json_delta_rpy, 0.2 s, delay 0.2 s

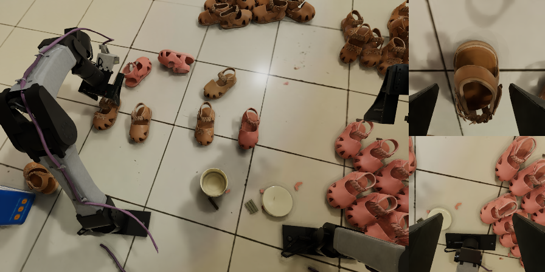R 274 -345 304, 47 3 -88, 2 -100 -2, 86. L 411 428 53, 12 -2 -99, -19 -98 -1, 87. Camera 57 0 707, 34 8 -94, 9 -99 -5

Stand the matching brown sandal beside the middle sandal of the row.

{"right": {"grip": 1.00}, "left": {"grip": 0.78}}
